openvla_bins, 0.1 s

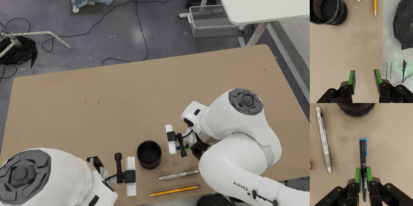R 124 151 698, -17 45 88, -18 -89 42, 9. L -146 237 564, 7 42 90, 16 89 -43, 36. Camera 752, 0 -43 -90

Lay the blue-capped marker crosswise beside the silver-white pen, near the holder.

125 138 130 128 127 128 1 124 128 128 128 128 128 112
